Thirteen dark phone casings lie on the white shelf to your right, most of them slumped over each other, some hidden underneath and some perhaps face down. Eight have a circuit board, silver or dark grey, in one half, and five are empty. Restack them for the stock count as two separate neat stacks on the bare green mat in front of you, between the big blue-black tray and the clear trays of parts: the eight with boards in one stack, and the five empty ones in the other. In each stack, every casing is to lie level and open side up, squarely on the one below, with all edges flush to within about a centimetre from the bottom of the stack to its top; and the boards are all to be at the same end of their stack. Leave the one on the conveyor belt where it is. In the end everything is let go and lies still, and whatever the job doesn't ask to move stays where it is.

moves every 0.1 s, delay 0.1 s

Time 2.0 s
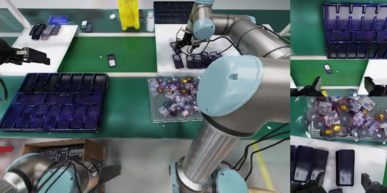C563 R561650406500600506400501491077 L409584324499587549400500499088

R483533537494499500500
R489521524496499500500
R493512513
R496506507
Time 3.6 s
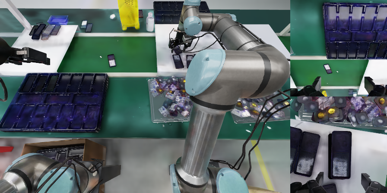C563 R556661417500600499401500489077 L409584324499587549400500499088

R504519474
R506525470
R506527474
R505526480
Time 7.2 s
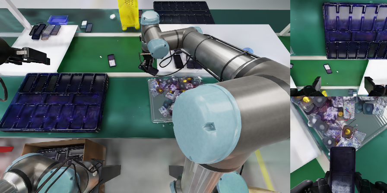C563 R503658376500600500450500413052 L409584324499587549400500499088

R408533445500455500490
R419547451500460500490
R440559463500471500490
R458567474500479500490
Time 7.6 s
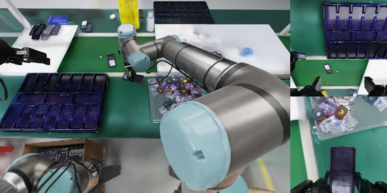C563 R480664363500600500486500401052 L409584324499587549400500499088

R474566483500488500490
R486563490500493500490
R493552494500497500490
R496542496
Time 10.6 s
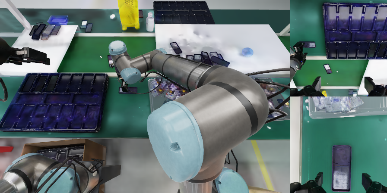C563 R471675358500600500500500400080 L409584324499587549400500499088

R491464500
R494477500
R496486500
R498492500
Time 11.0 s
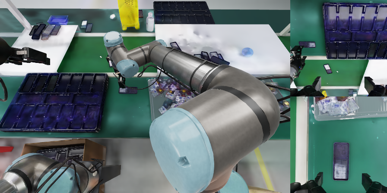C563 R469666358500600500500500400080 L409584324499587549400500499088

R499496500
R499498500
hold
hold
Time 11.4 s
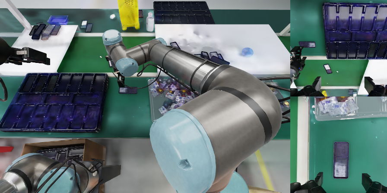C563 R468664358500600500500500400080 L409584324499587549400500499088

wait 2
R501498500
R501496500
R501486500
R501477500
R508473503
R515471505500501500500
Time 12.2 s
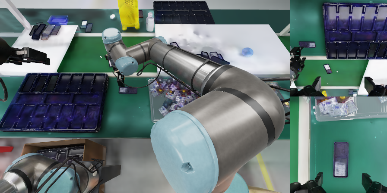C563 R468662357500600500500500400080 L409584324499587549400500499088

R535478512500504500500
R554485519500506500500
R575492526500509500500
R592497531499511500500
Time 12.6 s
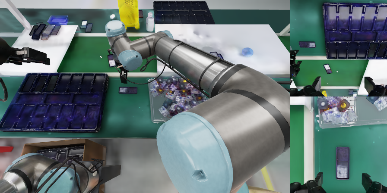C563 R475656360500600500498500400080 L409584324499587549400500499088

R603499534499512500500
R609500536500513500500
R613500537500514500500
R614500537500514500500
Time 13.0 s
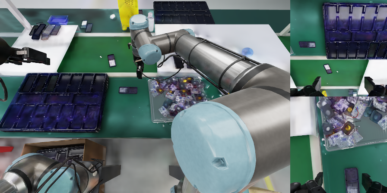C563 R498655368500600500488500401080 L409584324499587549400500499088

R615500538500514500500
R615500538500514500500
R615501538500514500500
R615501538500514500500
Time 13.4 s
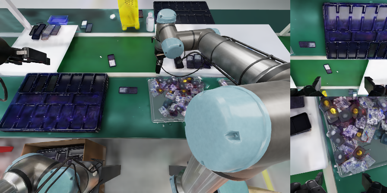C563 R525655378500600500476500403080 L409584324499587549400500499088

R615501537500514500500
R615501538500514500500
R616501538499514500500
R616501538499513500500
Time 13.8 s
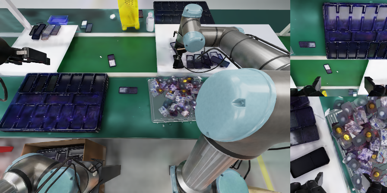C563 R552655387500600500465500406080 L409584324499587549400500499088

R616501538499513500500
R616502537499513500500
R616502537500514500500
R616502537500514500500
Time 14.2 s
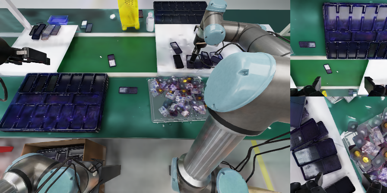C563 R580655397500600500455500411080 L409584324499587549400500499088

R615504537500514500500
R613506537500514500500
R602509533499512500500
R590512528499511500500
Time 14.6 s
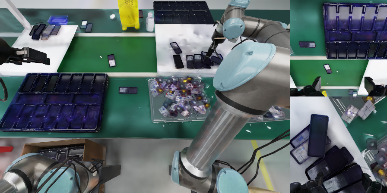C563 R607655406500600500445500416080 L409584324499587549400500499088

R567511520499508500500
R548510514499505500500
R529507508500503500500
R517505504
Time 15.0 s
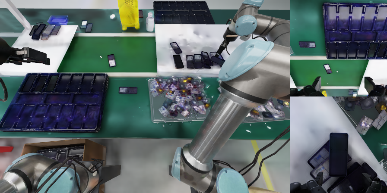C563 R624657412500600500439500421080 L409584324499587549400500499088

R509504502
R505503500
R503502500
R502502500
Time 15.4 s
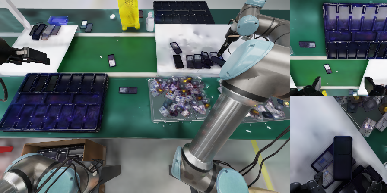C563 R627658413500600500438500421080 L409584324499587549400500499088

hold
hold
hold
hold
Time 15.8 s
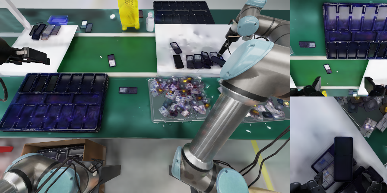C563 R628658413500600500438500421080 L409584324499587549400500499088

hold
R500501499
R501502498
R504509494499500498500
R508515490499499497500
R511524487499499496500
R514530485499499495500
R512531487500499496500
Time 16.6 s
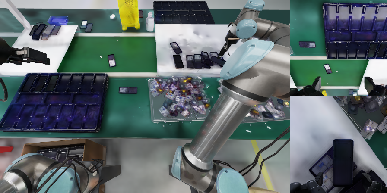C563 R629662411502600499439501421080 L409584324499587549400500499088

R510531489500499497500
R507524493
R504518495
R502512497
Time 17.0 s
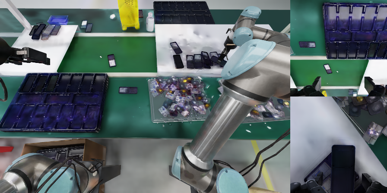C563 R632669409505600500439503421080 L409584324499587549400500499088

R501508498
R501504499
R500503499
R500502499
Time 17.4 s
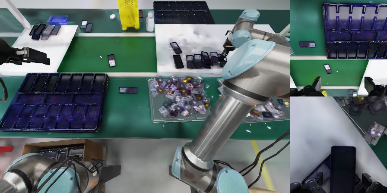C563 R632671408505600500440503420080 L409584324499587549400500499088

hold
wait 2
R500501500500500500460
R500501500500500500460
R500501500500500500460
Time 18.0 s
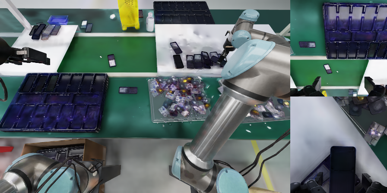C563 R632671408505600499440503420079 L409584324499587549400500499088

hold
R500500500500500500460
R500500500500500500460
R500495500500500500460
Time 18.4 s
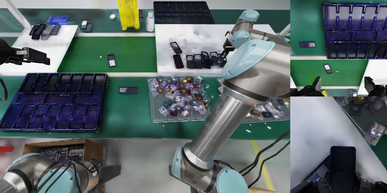C563 R632672408505600499440503420052 L409584324499587549400500499088

R500490500500500500460
R500477500
R500464500
R494457497
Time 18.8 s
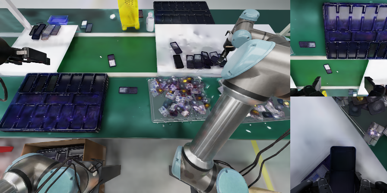C563 R632670408505600499440502420052 L409584324499587549400500499088

R487455493500499499490
R467464483500496500490
R449474474500494500490
R428484463500491501490
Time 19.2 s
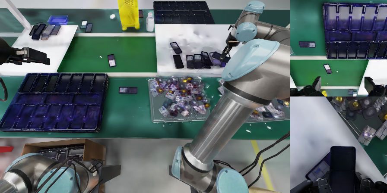C563 R629661406505600499440502420052 L409584324499587549400500499088

R413491455500490501490
R403494450500489501490
R398496447500488501490
R395497445500488501490
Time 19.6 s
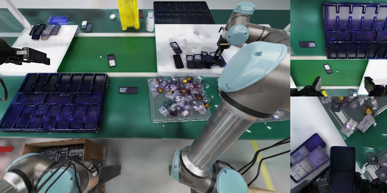C563 R610658396505600499447502415052 L409584324499587549400500499088

R394498444500487501490
R393498443500487501490
R393498443500487501490
R393498443500488501490
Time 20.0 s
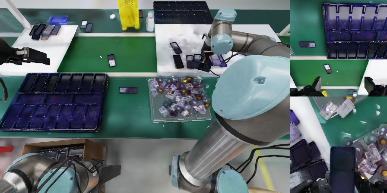C563 R585658383504600499456501410052 L409584324499587549400500499088

R393499443500488501490
R393499442500488501490
R393499442500487501490
R393499442500487501490
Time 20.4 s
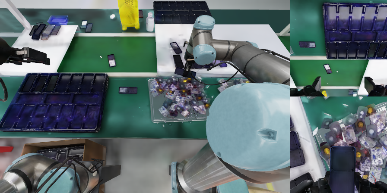C563 R559658369503600499465500406052 L409584324499587549400500499088

R394498442500487501490
R394498442500487501490
R394498442500488501490
R393498443500488502490
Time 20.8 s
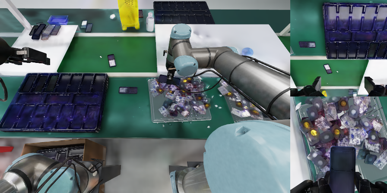C563 R534658356503600499475500403052 L409584324499587549400500499088

R393499443500488502490
R393500442500488502490
R393502442500487501490
R395512443500487501490
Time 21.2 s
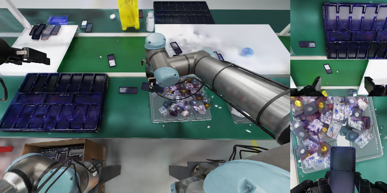C563 R508658342502600499485499401052 L409584324499587549400500499088

R397520445501488501490
R409535451501489501490
R421548457501491501490
R443558469500493501490
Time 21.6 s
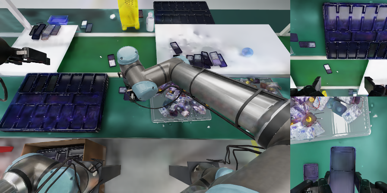C563 R484663329501600500495500400052 L409584324499587549400500499088

R461564478500496501490
R477562486
R488557492
R494546496
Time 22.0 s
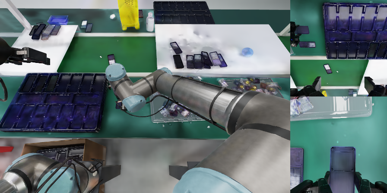C563 R473677323500600500500500400052 L409584324499587549400500499088

R497536498
R498526498
R498518499
R499512499
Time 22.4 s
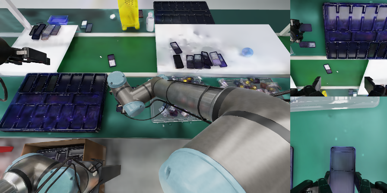C563 R472687323500600500500500400052 L409584324499587549400500499088

R499507499
R499504499
R499502499
hold
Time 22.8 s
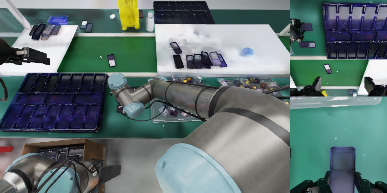C563 R472689323500600500500500400052 L409584324499587549400500499088

hold
hold
hold
R500499500500499500514
R500499500500500500514
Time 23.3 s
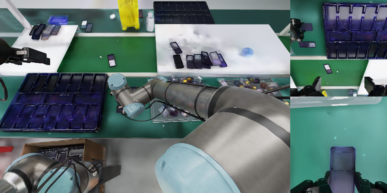C563 R472689322500600500500500400052 L409584324499587549400500499088

R500497500500500500514
R500495500500500500514
R500483500500500500510
R500471501
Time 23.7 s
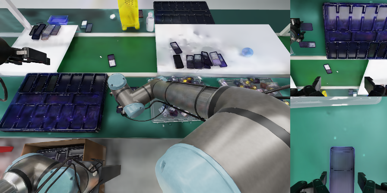C563 R472689322500600500500500400066 L409584324499587549400500499088

R500452501
R500436502
R508425506500497500500
R516418510500495500500
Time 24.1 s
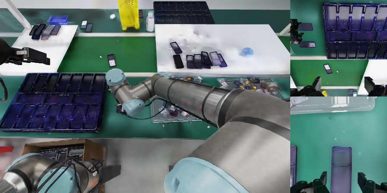C563 R472679322500600500500500400065 L409584324499587549400500499088

R536425521500488501500
R554434531500483502500
R573452541501476503500
R587467549501472503500
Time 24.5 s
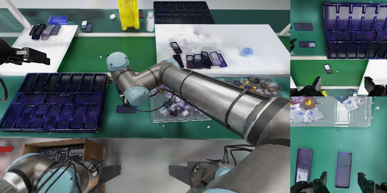C563 R479662327500600499509499400065 L409584324499587549400500499088

R596480554501469503500
R601490556501468503500
R604495557501467503500
R605497558501466503500
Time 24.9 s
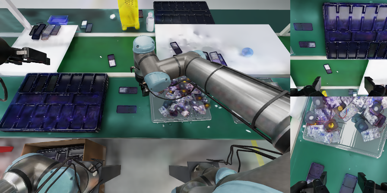C563 R500656339497600500533501406065 L409584324499587549400500499088

R606498558502466503500
R606499558502466504500
R606499559502466504500
R606499559502466504500
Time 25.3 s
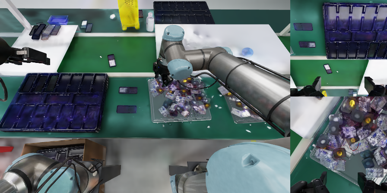C563 R525655354494600499558503419065 L409584324499587549400500499088

R606500559502466503500
R606499559503466503500
R607500559503466503500
R607500559503466504500
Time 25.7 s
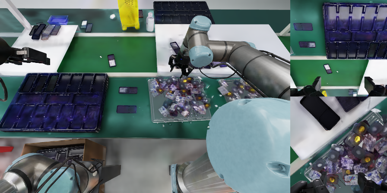C563 R550655368492600499579506439065 L409584324499587549400500499088

R607500559504466504500
R607500559504466504500
R607500559504466504500
R607501559504466503500
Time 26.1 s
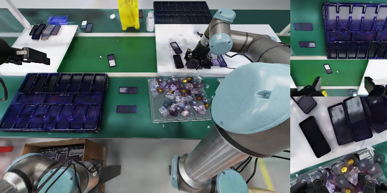C563 R575655382488599499593510464065 L409584324499587549400500499088

R602504556504468503500
R597507553504470503500
R580509543504475503500
R565510534503480502500
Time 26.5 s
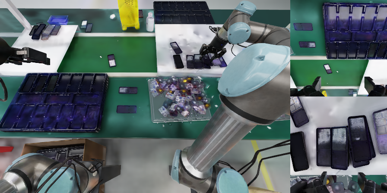C563 R599656396486599499599514491065 L409584324499587549400500499088

R544509522502487502500
R528506514501492501500
R516504507501496500500
R509502504
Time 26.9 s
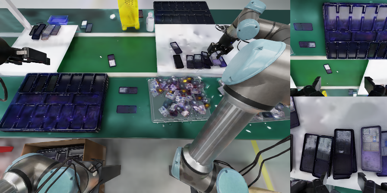C563 R611658403484599499599516504065 L409584324499587549400500499088

R505501502
R503500501
R502500501
hold
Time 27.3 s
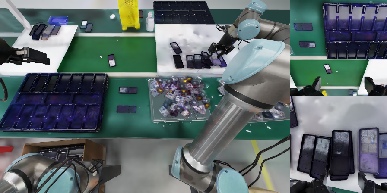C563 R613658404485599499599515506065 L409584324499587549400500499088

hold
hold
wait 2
R499501501499500501514
R499502503499500501514
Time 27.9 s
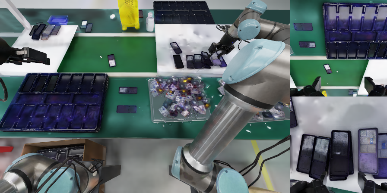C563 R613658404485599499599515505065 L409584324499587549400500499088

R496508512499500502514
R494515521498500502514
R491523528498500503500
R488529532497500503500
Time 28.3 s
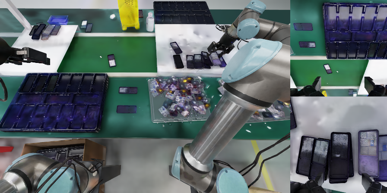C563 R613660406484599499599516505079 L409584324499587549400500499088

R488531527498500502500
R489530521
R492524513
R494518508
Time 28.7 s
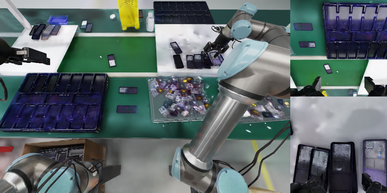C563 R610667413482598497598518505079 L409584324499587549400500499088

R496511505
R497506503
R498503502
R498501501
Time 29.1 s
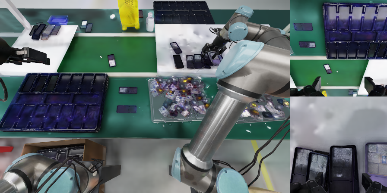C563 R610670414482598497598518504079 L409584324499587549400500499088

R498501500
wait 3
R500501499499500501460
R500500500499500501460
R500500500499500501460
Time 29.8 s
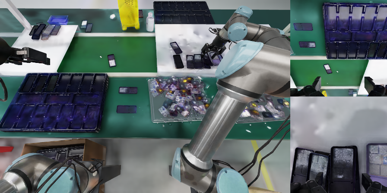C563 R609671414482598497598518505079 L409584324499587549400500499088

hold
R501499500500501500460
R501499500500501500460
R502495500500501500460
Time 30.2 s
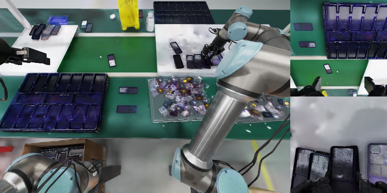C563 R609671414481598496598519505052 L409584324499587549400500499088

R501490500500500500460
R501477500
R500465500
R492459497501497499490
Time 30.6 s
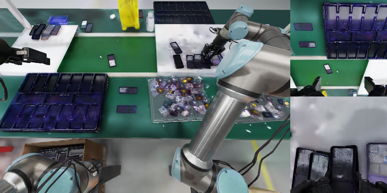C563 R609669414481598495598519504052 L409584324499587549400500499088

R485457494502495499490
R465466486503489498490
R446476479504483498490
R425486469505477497490
